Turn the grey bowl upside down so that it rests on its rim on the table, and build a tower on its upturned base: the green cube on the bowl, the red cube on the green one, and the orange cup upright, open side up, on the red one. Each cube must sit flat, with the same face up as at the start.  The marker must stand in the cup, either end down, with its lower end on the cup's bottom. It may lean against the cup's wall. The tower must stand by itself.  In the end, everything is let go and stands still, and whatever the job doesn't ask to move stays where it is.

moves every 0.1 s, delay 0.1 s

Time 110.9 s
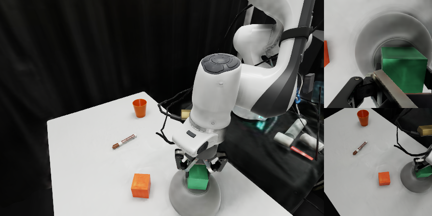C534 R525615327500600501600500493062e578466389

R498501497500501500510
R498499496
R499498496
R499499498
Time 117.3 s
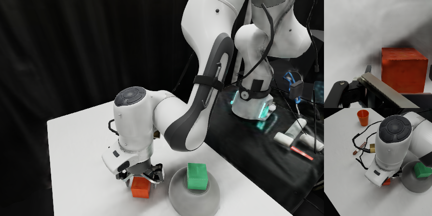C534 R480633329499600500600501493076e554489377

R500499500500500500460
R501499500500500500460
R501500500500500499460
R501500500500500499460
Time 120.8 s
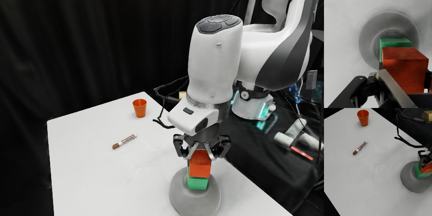C534 R524599325504600500600496493049e582462399

R499502503500501504490
R499502503500501504490
R499502504501501504490
R500502504501502504490
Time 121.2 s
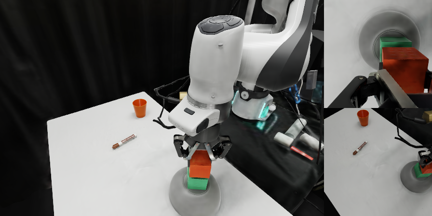C534 R524599325502600500600498493049e582462399

R501500503
R501499502
R500497502
R499496502
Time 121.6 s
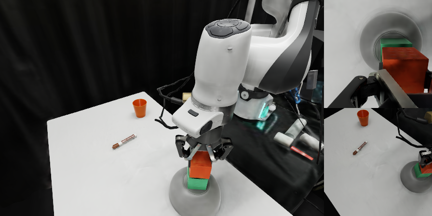C534 R524600325500600501600500492049e583462399

R499496501
R500497501
R501498501
R501499501
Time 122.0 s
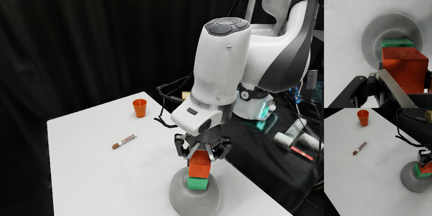C534 R524599326499600501600501491049e583462399

hold
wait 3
R501506500
R501512500
R500512500
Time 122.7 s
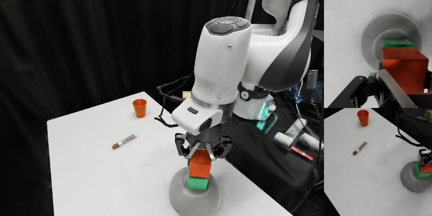C534 R524599326499600501600501491049e583461399

R499511498
R497509496
R496508495
R496507495499500500530
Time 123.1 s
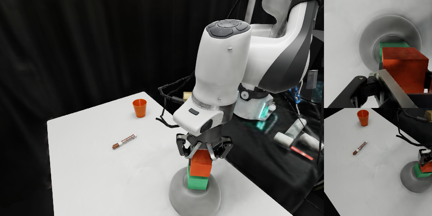C534 R525600327500600501600500491049e583461399

R496507495499500500530
R497507496499500500530
R497506497500500500522
R498504497500500499511
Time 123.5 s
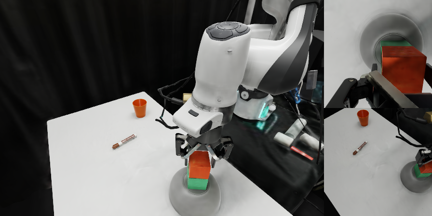C534 R525602327499600501600501492073e583462399

R498501498
R498499497
R498498497
R499498498
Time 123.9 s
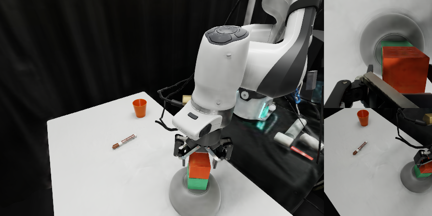C534 R524603326499600501600501492079e582462398

hold
hold
R502500501
R502487501
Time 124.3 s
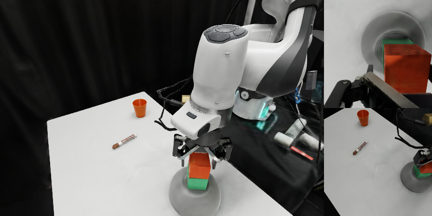C534 R524602326499600500600501491079e582462398

R502474501
R497456509500503500500
R494441519500506501500
R489447533500509502500
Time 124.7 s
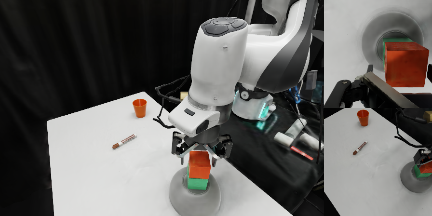C534 R523597326501600501600500490079e583462399

R486459544500512503500
R484473551501513504500
R490487543502510504500
R491495544503510503495
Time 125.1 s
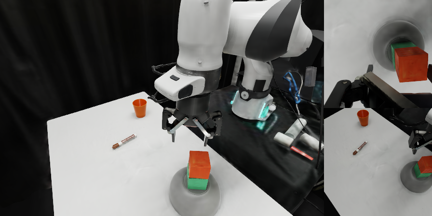C534 R516586334500600500598500480079e587459409

R491497545503511503495
R487496550503512504495
R491495542502510504500
R491495543502510504489
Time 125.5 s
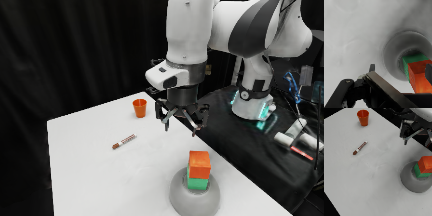C534 R511586345500600502596501471074e587458412

R491495544502510504490
R488496549502512505491
R492496540501509504500
R491498541501510504489
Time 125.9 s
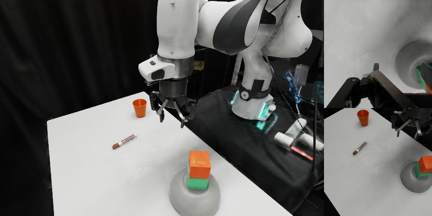C534 R506586356500600504592502461063e587458415

R490499541501510505489
R487500546501512505491
R491500537501509505500
R490500538501509505490
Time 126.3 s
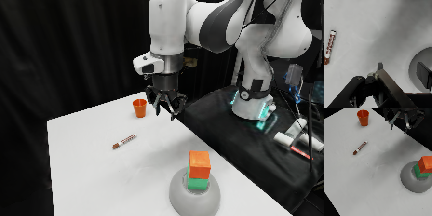C534 R501587367499600505588503452053e587458417

R490501538501510505490
R487503543501512506490
R491502535501509505500
R490504536501510505492
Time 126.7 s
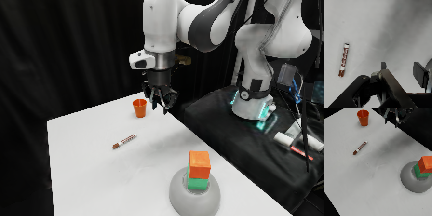C534 R495588377498600506583505444043e586458418

R488506537502510505492
R485508541502511505493
R488508533502509504500
R487511535502509504500
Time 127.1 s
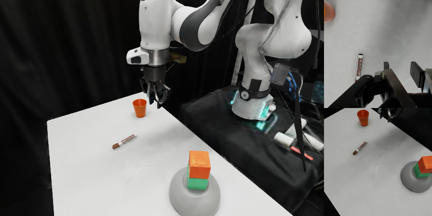C534 R491589388497600506577506436035e586458420

R485513536503510504500
R482514540503511504500
R485512532503509504500
R483512533503510504500
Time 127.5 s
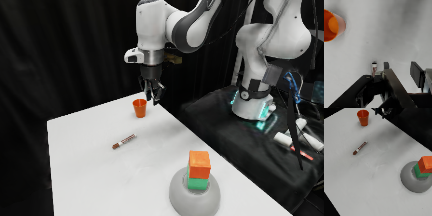C534 R487592398497600507570507429035e583458419

R480513534503510504500
R477514539504512504500
R481512531503509503500
R481515531503510503500
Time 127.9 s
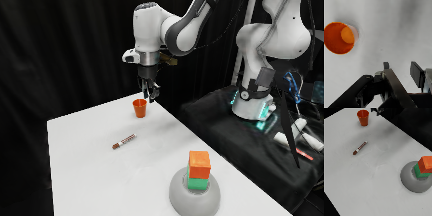C534 R482595408496600509563510423035e579459418

R480518531503511503500
R479520532502512504500
R482518527501510503500
R484519522501509503500
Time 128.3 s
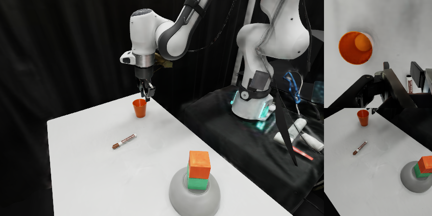C534 R477600418495599511555512418035e573462416

R487519516501508503500
R489517513501507503500
R490516511501506502500
R491513509501506502500
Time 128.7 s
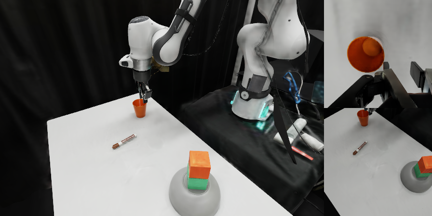C534 R474605423495599512549513414035e567464414

R492510508501505502500
R493508507501504503500
R493508506501504503500
R494507506501504503500
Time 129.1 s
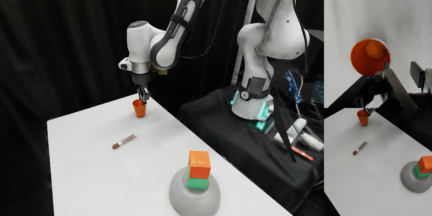C534 R473609426496599513546514412035e563466413

R494507505500505502500
R495505504500504502500
R495503502500503502500
R496501500501502503500
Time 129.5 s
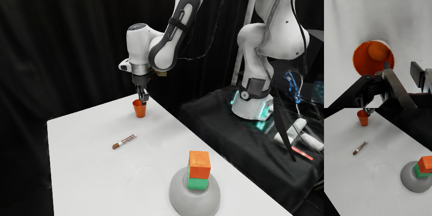C534 R472611427496599514544514411035e562467412

R497500499500502503500
R497500499
R498500499
hold
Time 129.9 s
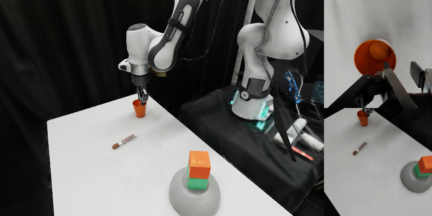C534 R471611428495599514543514411035e561468412

hold
R502501499
R503501499
R503500499
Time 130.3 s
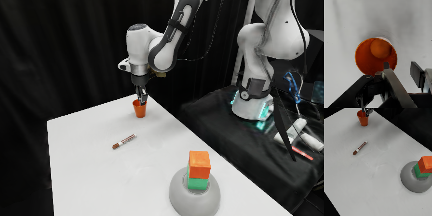C534 R471611428494599514542515410035e561468412

R503500499
R502499499
R501499499
R501498499
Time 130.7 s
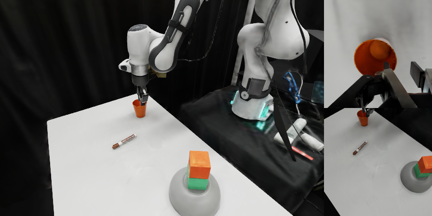C534 R471611427494599514542515410035e561468412

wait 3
R501498501
R500509504
R500519506
R499528508
R498536508
R496535507
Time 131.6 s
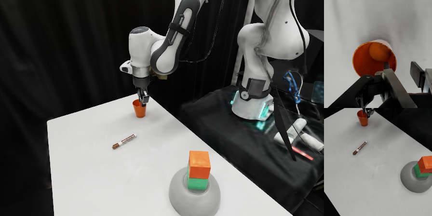C534 R472614428493599514541516410035e559469411

R495531506
R494522504
R492514503
R491508502
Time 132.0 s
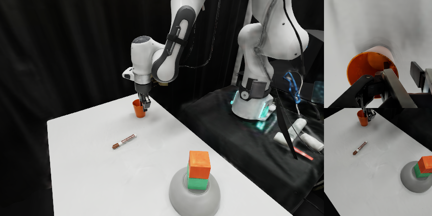C534 R473622429494599515541516410035e555472410

R491505502
R491504502
R492505502
R493505502
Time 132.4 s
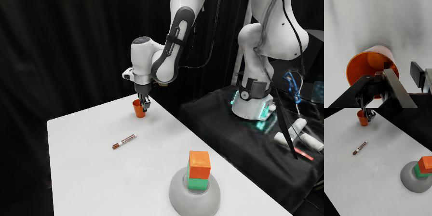C534 R472622429493599514541516410035e554473410

R495505502
R497504501501499499466
R499502500501499499466
R501500499500500499468
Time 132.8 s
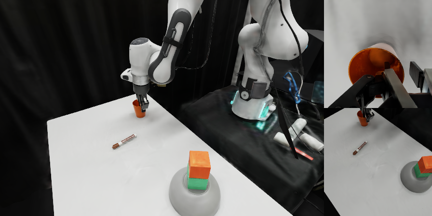C534 R470624430493599514542515411025e552474410

R502498499500500499483
R502498499
R502497499
R502497499
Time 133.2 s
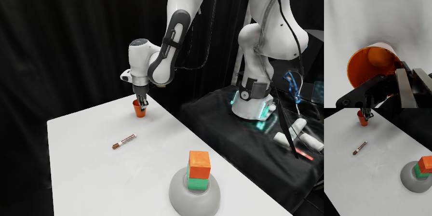C534 R470624430494599514542515411004e552474409

R502497499
R502497499
R501497499
R501497499
R501487499
R501478500500499500497
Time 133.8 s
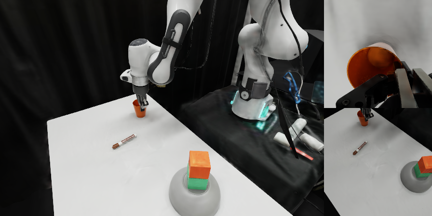C534 R470624430494599514542515411004e552474409

R506459493500492500497
R510444487500484501497
R520437474500478501497
R531435463499475501497
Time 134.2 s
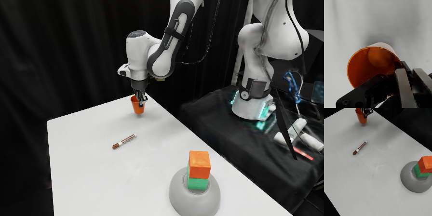C534 R469614427493599514550515415004e559469411

R541441454499474500497
R545447449499473500497
R542458453499476501497
R537466458500479501497
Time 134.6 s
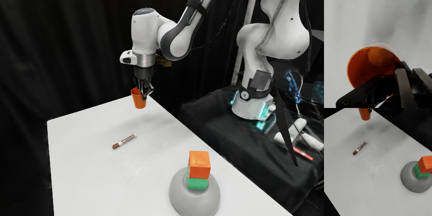C534 R478596413491599511570514430004e576460418

R533473463500481501497
R523482475501486501497
R521483476501486502497
R521483474501485502497
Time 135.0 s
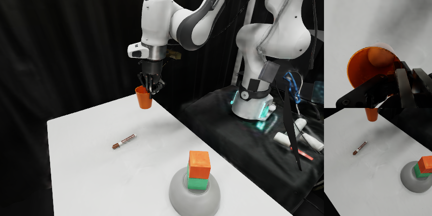C534 R486588402490599508581513443004e588457423

R524481469501483502497
R521484475501486502497
R521482474501486502497
R522482473501485502497
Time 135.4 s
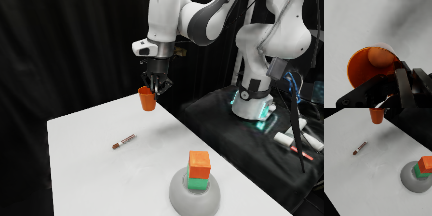C534 R492584392489599506588513454004e594457426

R524481469501484502497
R520485476501487502497
R521485474501487503497
R522485473501486502497
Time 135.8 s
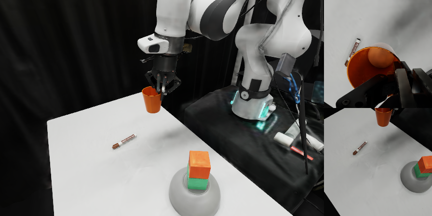C534 R498579383488599505593513467004e598457429

R524484468501484502497
R519487474500487502497
R520487472500487502497
R521487471499486502497
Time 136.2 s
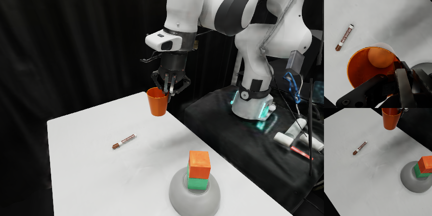C534 R504575374487599504597514481004e602457431

R525487466499485501497
R521489472499488501497
R522489470499488501497
R522489468499487501497
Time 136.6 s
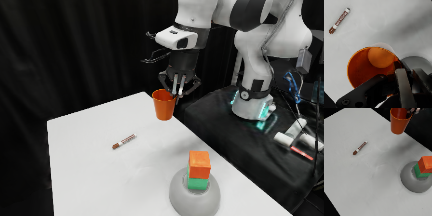C534 R510572365486599502599514494004e603457432

R525489463499485501497
R520490470499488501497
R520490469499488500497
R519490467499487500497
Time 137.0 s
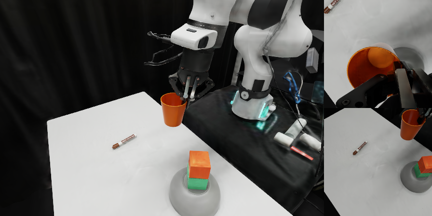C534 R517569355485599500599515508004e604457433

R521489461499485500497
R516491468499488501497
R516494466500488501497
R517497464500487500497
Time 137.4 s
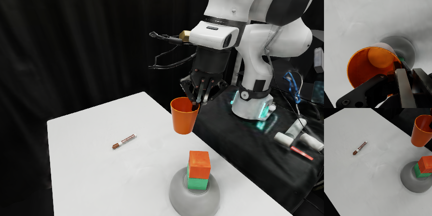C534 R523567346485599497597515521004e604457433

R518499461500487500497
R514501464500489500497
R508510471501491500497
R502517478501493500497
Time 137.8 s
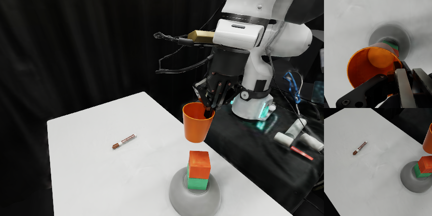C534 R530566337485599495593515533004e603457432

R499521482500495500497
R497521482499496500497
R497519483499497500497
R498517485499497500497
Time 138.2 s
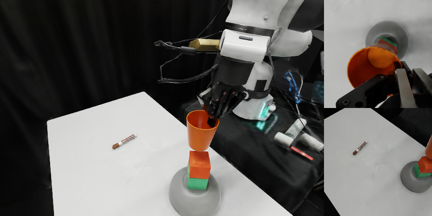C534 R531570334486599496591514539004e601456429

R499515486499497500497
R499513486498497501497
R499513486498497501497
R499512487
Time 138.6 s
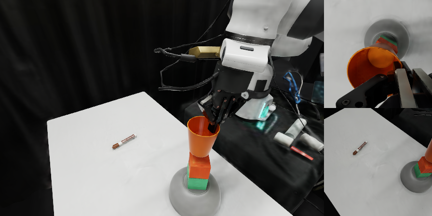C534 R532573333487599496590514541004e600456426

R499511490
R498509491
R498507492
R498506492
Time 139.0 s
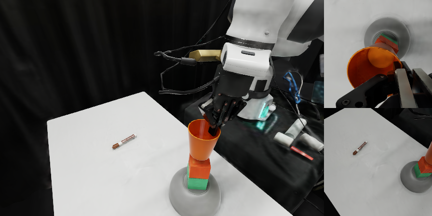C534 R532575332487599496590514542004e599456425

R498506492
R498506494
R499505496
R499503499
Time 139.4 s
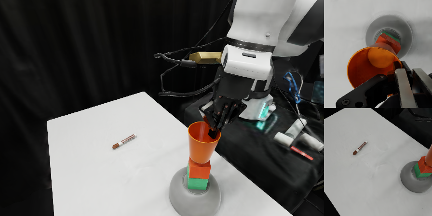C534 R532576330486599494589515543004e598456424

hold
R499499501
R499498501
R499498501
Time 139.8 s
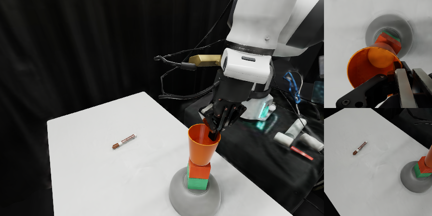C534 R532577330486599494589515542004e598456423

R499498501
R500498501
R500498500
R500498500
R500498500
R500498500
R500505500
R500513500
R500513501
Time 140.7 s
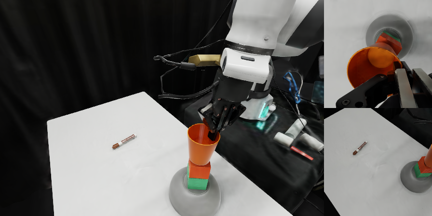C534 R532577330486599494589515542004e598456422

R501513501
R501511501
R500508501
R500507501501500500525
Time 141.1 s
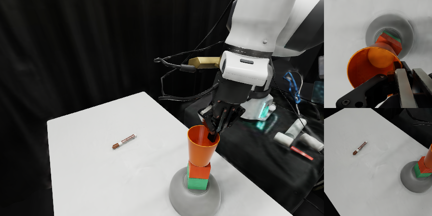C534 R532578330486599493589516542004e598456422

R500507501501500500525
R500506500501500500525
R500505500500500500513
R500503500
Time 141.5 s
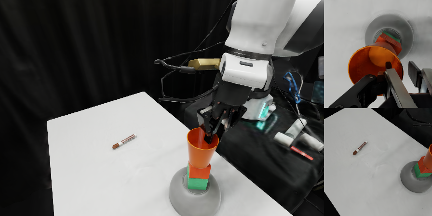C534 R532579330486599494589515542029e597456421

hold
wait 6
R502485502
R503471503
R497452509501505499500
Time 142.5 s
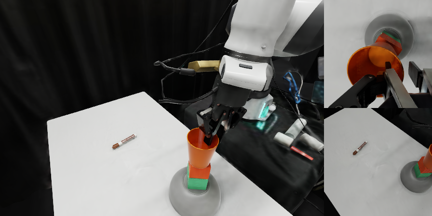C534 R532580330486599494589515542029e597456421

R492436515503510498500
R479446520503513497500
R470463522503515497500
R464483524503516496500
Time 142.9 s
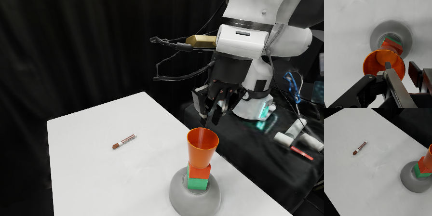C534 R527566334486599497592515536029e601456427

R471496518503513496500
R469504516504513495500
R466508514504514495500
R461511515505516495500
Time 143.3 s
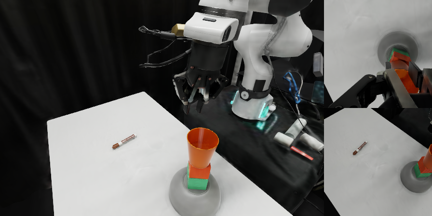C534 R518563341487599499596513524029e600456427

R466509511505513495500
R465511511505513495505
R463512511505514495505
R460514513504516495500
